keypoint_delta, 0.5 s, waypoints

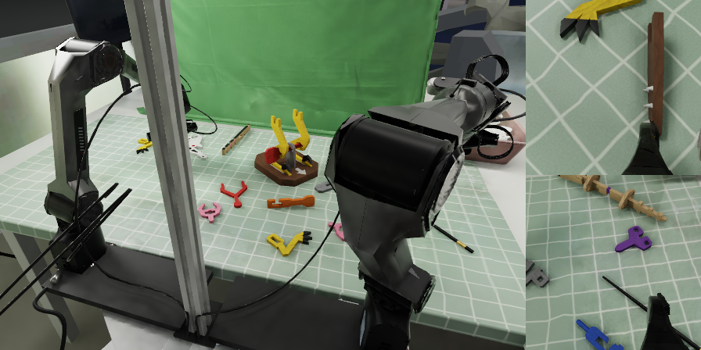R 351 304 591, 29 66 69, 93 -1 -38, 34. L -283 471 926, -31 79 52, 86 0 51, 32. Camera 531, 0 54 84, 100 0 0

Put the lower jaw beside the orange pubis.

R500500500504500498496500502 L469484549512516477520517482
